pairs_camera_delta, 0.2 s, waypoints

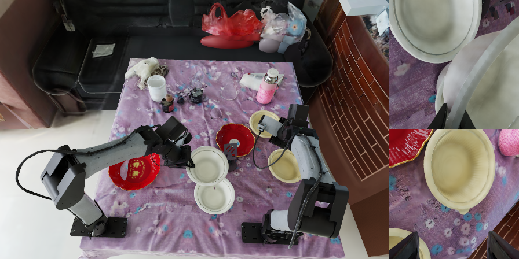R 333 12 943, 6 -4 100, 43 -90 -6, 57. L -15 134 880, 58 51 64, 81 -22 -55, 9. Camera 948, 0 -54 -84

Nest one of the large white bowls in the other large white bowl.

R: position x=-6 y=+7 z=+20 rotation rx=-1.1 ry=-0.7 rz=-7.9 grip=-1 | L: position x=+11 y=+32 z=-13 rotation rx=-1.0 ry=+2.7 rz=+3.7 grip=-1
